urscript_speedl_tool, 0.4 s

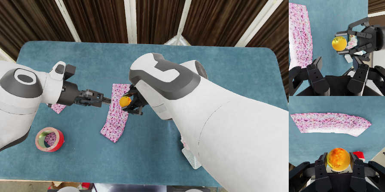R -61 679 232, -67 75 0, -4 -4 -100, 43. L -140 630 212, 76 65 -2, 64 -76 -10, 64. Camera 846, 1 94 35, 100 -1 0

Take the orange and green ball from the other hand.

speedl(in_tool([-0.021, 0.009, 0.013, -0.01, -0.06, -0.03]), a=5) # right
rq_move(247) # right
speedl(in_tool([0.014, 0.019, 0.016, -0.01, 0.00, -0.11]), a=5) # left
rq_move(63) # left
